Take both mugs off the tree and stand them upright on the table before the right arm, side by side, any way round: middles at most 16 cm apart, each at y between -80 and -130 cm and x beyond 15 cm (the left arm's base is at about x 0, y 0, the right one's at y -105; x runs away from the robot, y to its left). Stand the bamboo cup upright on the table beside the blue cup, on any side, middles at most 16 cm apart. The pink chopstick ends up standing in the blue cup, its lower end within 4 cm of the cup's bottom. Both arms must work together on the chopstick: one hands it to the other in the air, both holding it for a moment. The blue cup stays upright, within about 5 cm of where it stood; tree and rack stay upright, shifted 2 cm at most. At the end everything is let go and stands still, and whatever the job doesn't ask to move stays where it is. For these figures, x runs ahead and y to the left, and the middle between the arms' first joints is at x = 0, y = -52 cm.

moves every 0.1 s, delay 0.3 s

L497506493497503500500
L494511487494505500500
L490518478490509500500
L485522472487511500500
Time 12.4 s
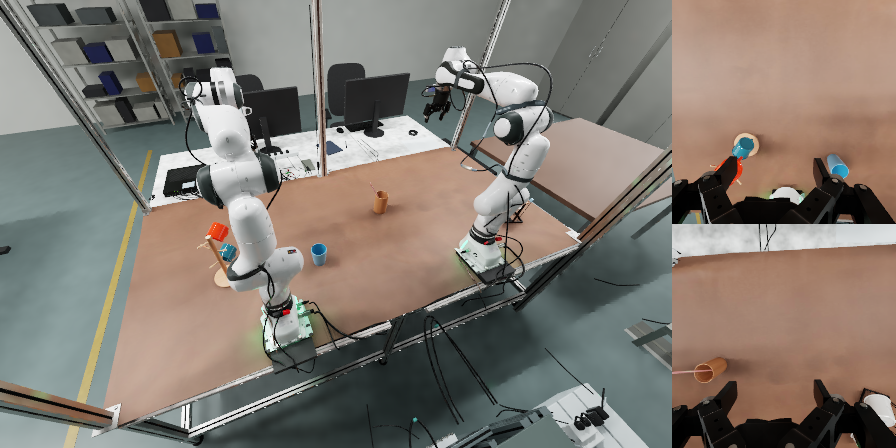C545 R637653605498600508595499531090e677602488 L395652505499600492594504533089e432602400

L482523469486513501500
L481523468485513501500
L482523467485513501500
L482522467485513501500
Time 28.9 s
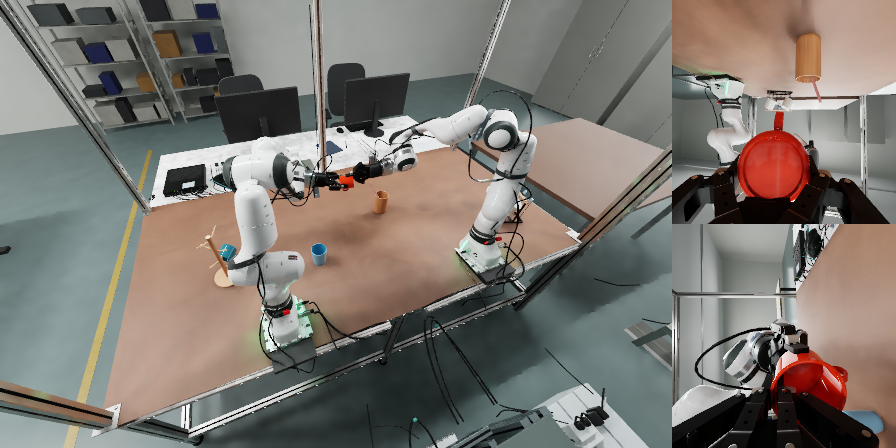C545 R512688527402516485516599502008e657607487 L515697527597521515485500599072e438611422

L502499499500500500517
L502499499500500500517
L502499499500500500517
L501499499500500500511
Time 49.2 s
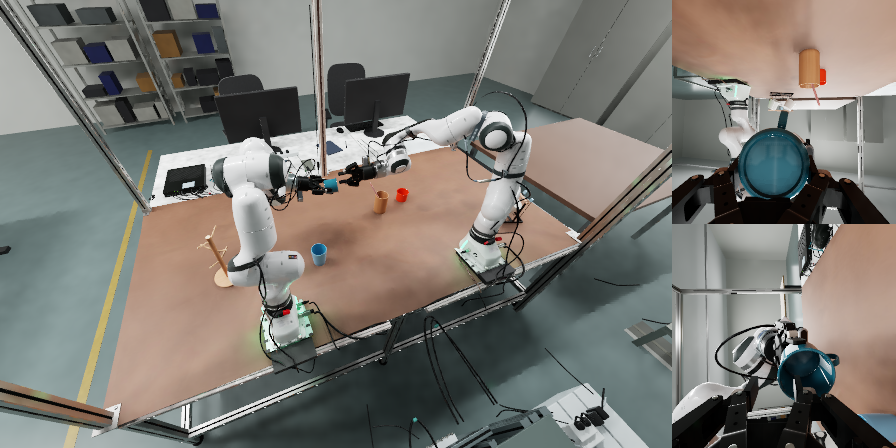C545 R501686519402513484513599501046e652609489 L495697519597521515485500599072e435608416

R488503501
R494501501
R498501500
R499501499502502499460
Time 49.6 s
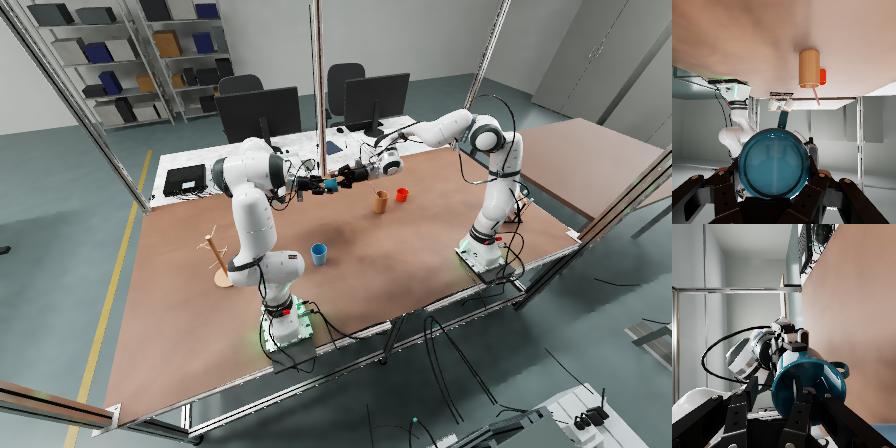C545 R492688518402513484513599501046e646613493 L495697519597521515485500599072e435608416

R499501498501501499460
R499500498501500500460
R500499500500500500470
R500500501500500500485
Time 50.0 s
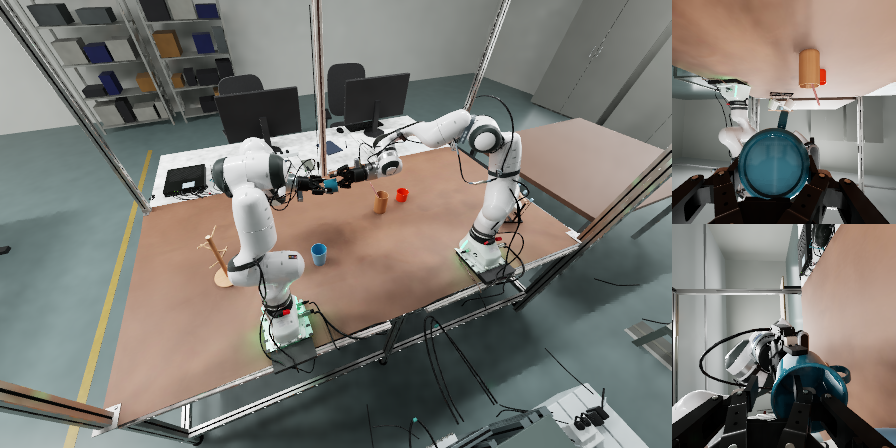C545 R491688519402513485513599501031e645614493 L495697519597521515485500599072e435608416

R500499501500500500493
R500499501500500500493
R500499501500500500493
L500500500500500500517
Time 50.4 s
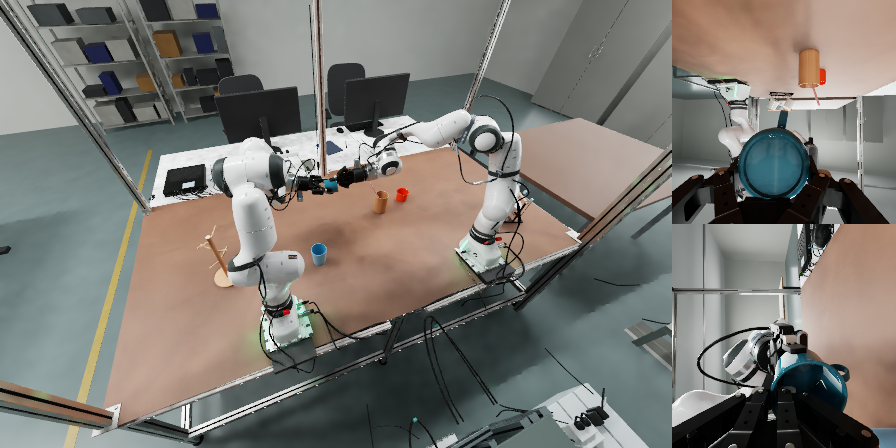C545 R491689518402514485514599502008e645614493 L495696519597521515484500599072e435608416

L499500500500500500517
L499500500500500500517
L500500500500500500511
R510497502 L491498498
R520496503 L483496497
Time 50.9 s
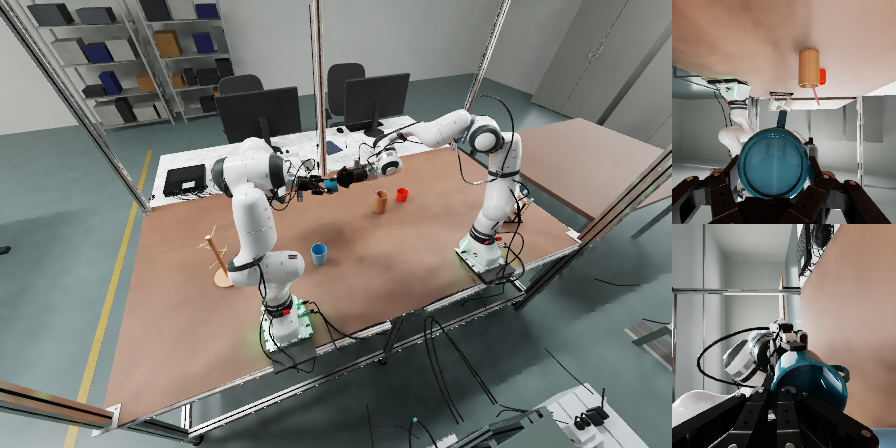C545 R491689518402514485514599502008e645614493 L494696519597521515484500599089e434608416

R532495505 L472494495
R543493504 L465492491
R551492503500498497493 L461491488
R556492502501497494493 L461491485500504502500
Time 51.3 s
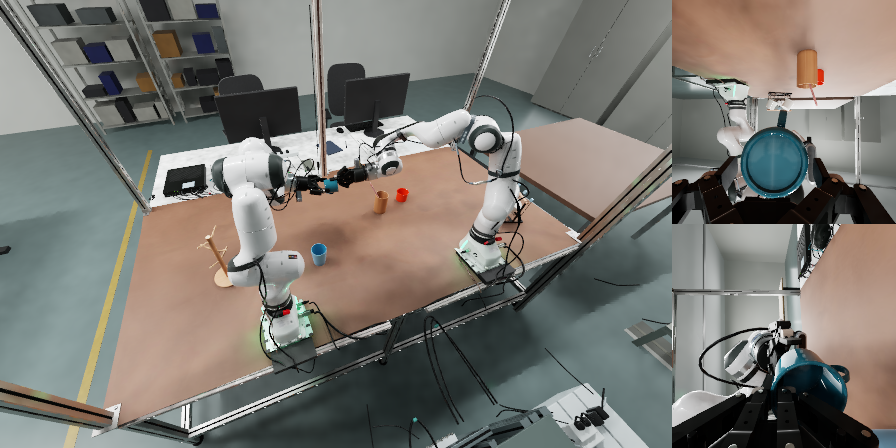C545 R493689520402514486514599502008e647613492 L491696520596520517482500598089e433608415

R557495501502496488493 L466493485499504502500
R557497501503496484493 L472494486499504503500
R556501502504496481493 L484497487499504503500
R555503502505496479493 L493499489498505503500
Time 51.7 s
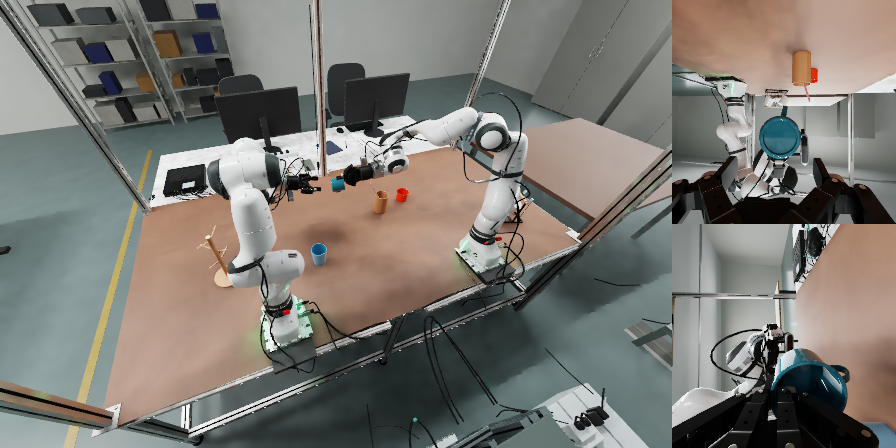C545 R503689524403519486519598504008e652609489 L479693519596518519481499598089e431607414

R554505503505496479493 L499500489498505503500
R554507504505497479493 L500501490498505503500
R554509505505497479493 L500502490498504502500
R555510506505497478493 L500502490498504502500
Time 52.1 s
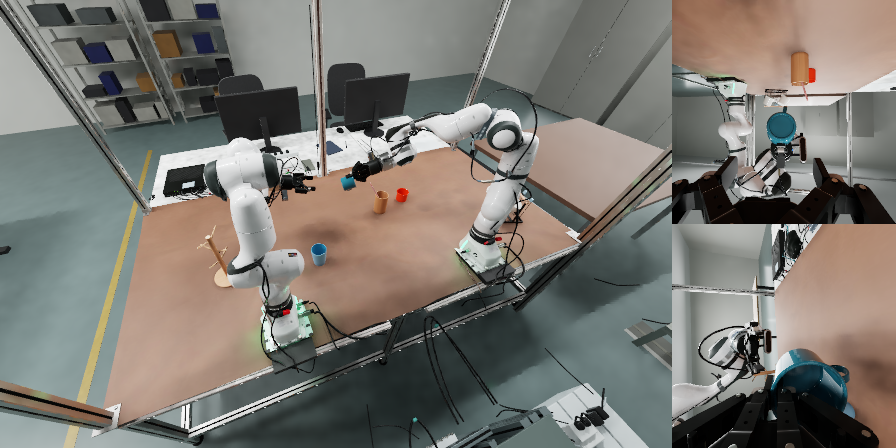C545 R516690527409539485538592510008e660605484 L475692519596518519481499598089e430607413

R555511506504497478493 L500501493498503502500
R555511506504498479493 L499500495498502501500
R554514505504497480493 L499499498
R555516503504497481493
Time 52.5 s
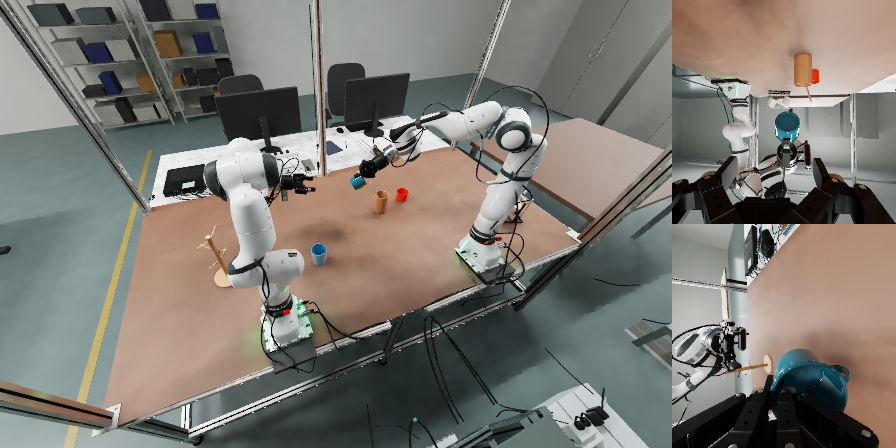C545 R527692530420558485556582516008e665603480 L475693517597520516484499599089e430607413

R555519502503496481493
R555520502503496482493
R554522502503496482493
R554522502503496483493
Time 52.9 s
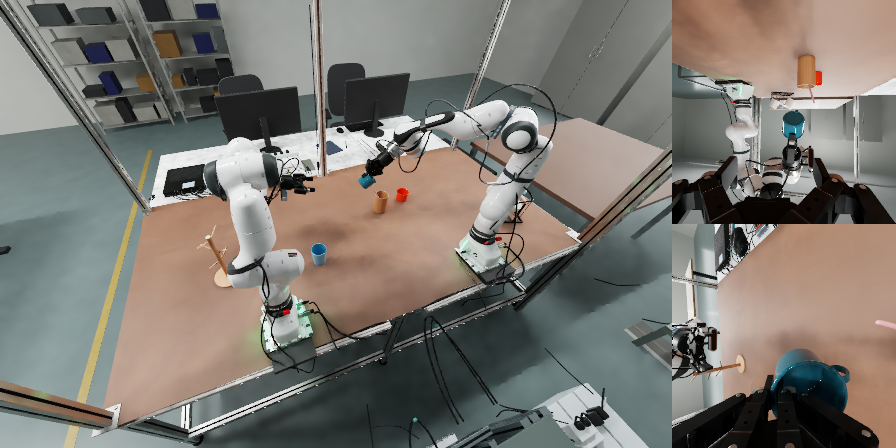C545 R538696534432572487569569522008e669602477 L475692516597521515485500599089e430607413

R554524502502496483493
R554524502502496483493
R554525502502496484493
R553525502503496484493
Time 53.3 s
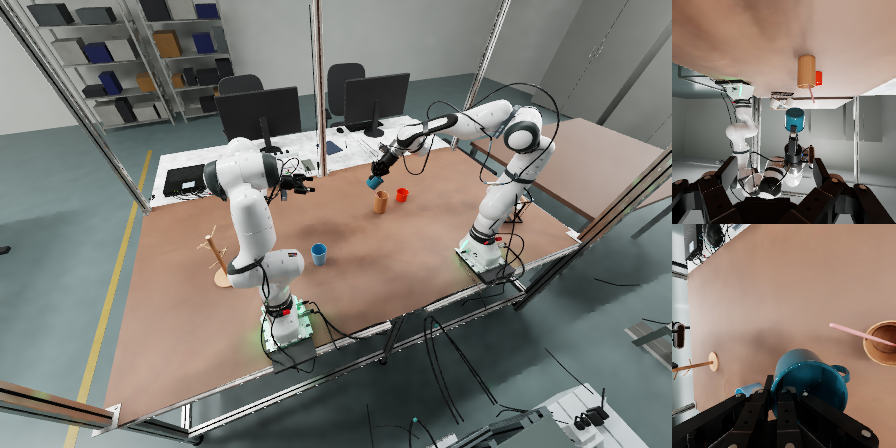C545 R549702538443581489577558528008e671602476 L475692516597521515485500599089e430607413

R553526501503496485493
R553526501503496485493
R553526501502496485493
R553527501502496486493
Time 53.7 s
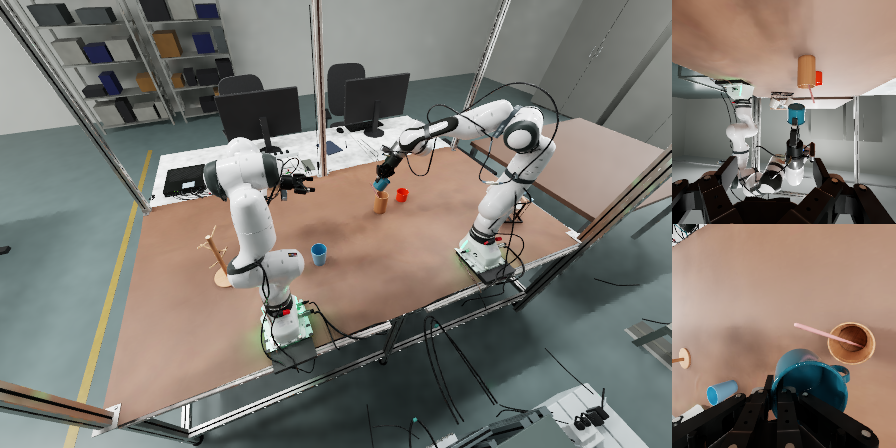C545 R559709541454588490582547534008e671601477 L475692516597521515485500599089e430607413

R552527501502496486493
R552528501502496486493
R551529502502496487493
R550530502502496487493
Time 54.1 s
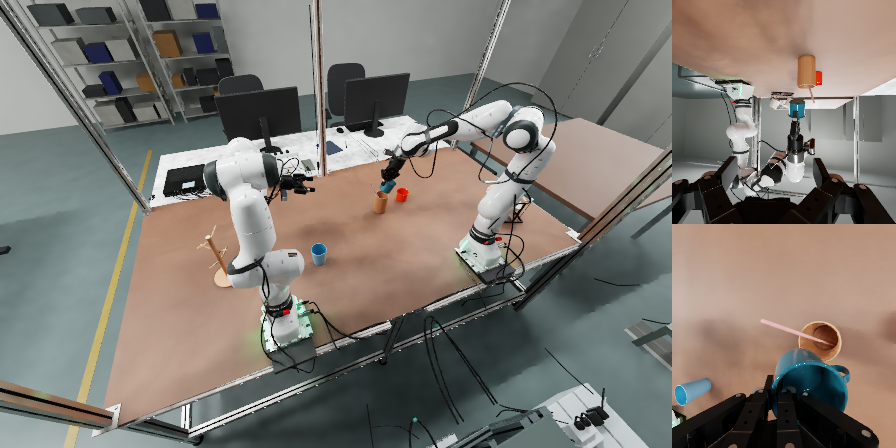C545 R569716543463593492584537539008e671601477 L475692516597521515485500599089e430607413

R549531503502495487493
R547532504503495488493
R546534505503495488493
R545535506503495489493
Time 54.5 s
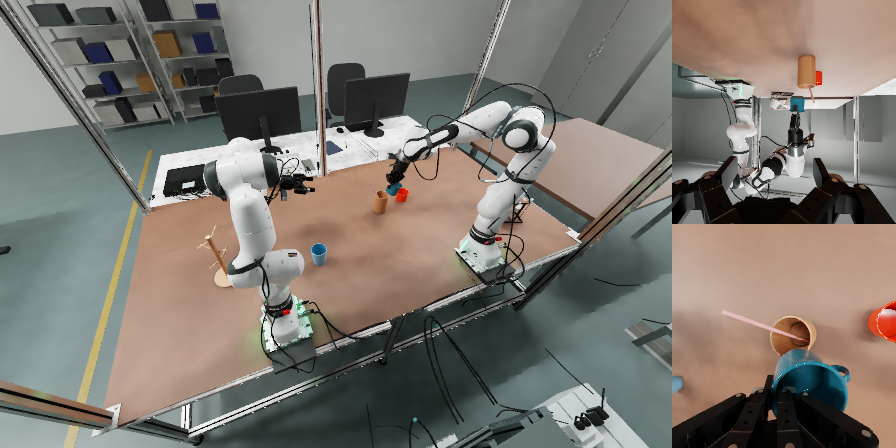C545 R579723545473596493586528543008e672601478 L475692516597521515485500599089e430607413

R544537507503494489493
R543537507503494489493
R543537507502494490493
R543537506502494490493
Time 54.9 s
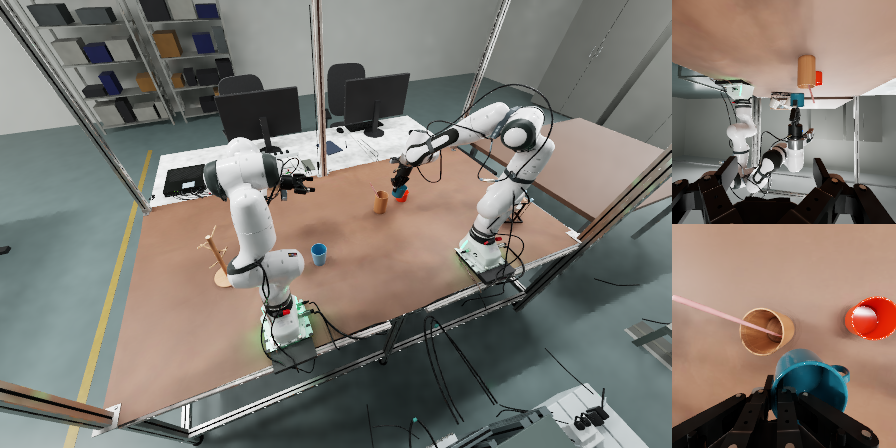C545 R588731548481598495586519547008e671602479 L475692516597521515485500599089e430607413

R543537506502493490493
R542535505502493490493
R534527503501495492493
R531524502501495493493
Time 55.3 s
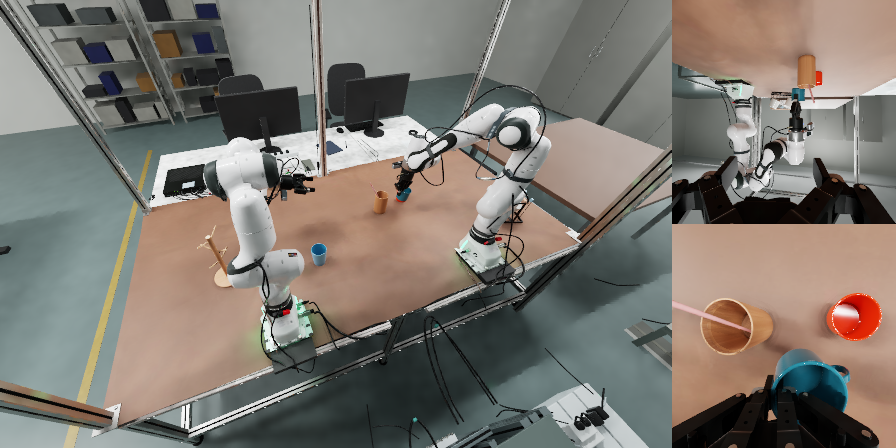C545 R597740551488599497585511552008e670603483 L475692516597521515485500599089e430607413

R529521501501495494493
R528520500501495494493
R528519499501496494493
R525516498501497494493
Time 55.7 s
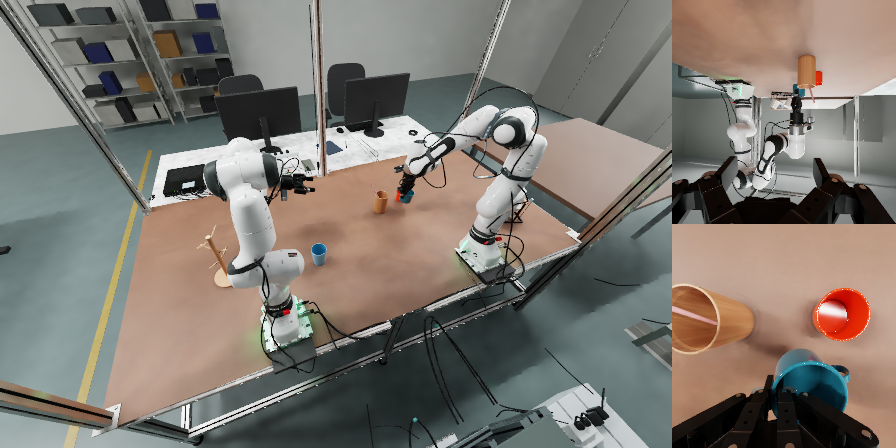C545 R602745553492600498584507554008e668603486 L475692516597521515485500599089e430607413

R523514498501497495493
R522513498500498495493
R522513497500498495493
R523514497500498495493
